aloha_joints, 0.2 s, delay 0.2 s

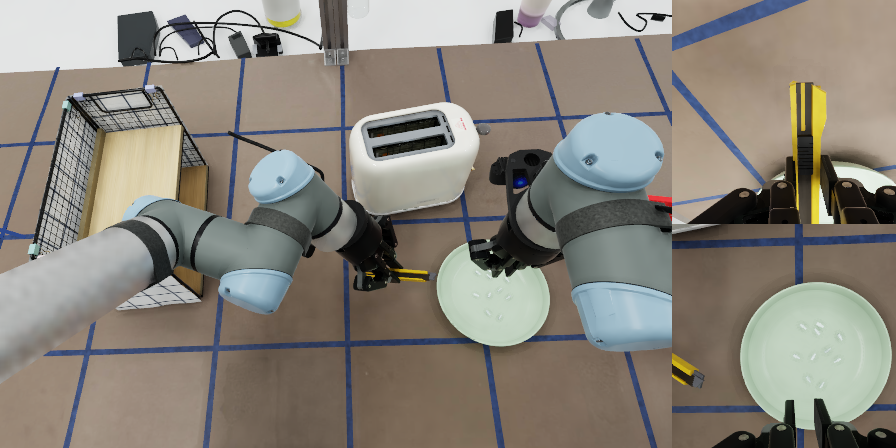R joints 90 -101 124 -115 -91 0, 387 -239 169, 0 0 -100, 0 -100 0, 17. L joints -114 -110 -113 -45 58 -95, 415 -85 85, -16 -48 -87, 95 -32 0, 20. Camera 173 -23 799, 43 4 -90, -2 -100 -6
[-1.988, -1.915, -1.968, -0.783, 1.020, -1.656, 0.23, 1.572, -1.770, 2.170, -2.007, -1.581, 0.000, 0.19]

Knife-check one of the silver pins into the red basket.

[-1.988, -1.914, -1.968, -0.783, 1.020, -1.656, 0.00, 1.567, -1.690, 2.254, -2.171, -1.581, -0.004, 0.19]
